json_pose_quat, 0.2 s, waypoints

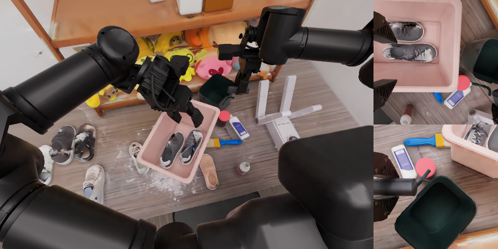R 497 -107 194, -5 2 -100, 98 -17 -6, 30. L 355 141 249, -3 -24 -97, -54 -81 22, 62. Camera 70 200 781, 46 -9 -88, -19 -98 0
{"right": {"position": [0.497, -0.107, 0.194], "rotation": [0.026, -0.763, -0.645, 0.013], "gripper": 0.030}, "left": {"position": [0.355, 0.141, 0.249], "rotation": [0.120, 0.952, -0.280, 0.018], "gripper": 0.062}}

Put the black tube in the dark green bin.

{"right": {"position": [0.522, -0.095, 0.193], "rotation": [-0.008, -0.823, -0.567, -0.038], "gripper": 0.000}, "left": {"gripper": 0.063}}
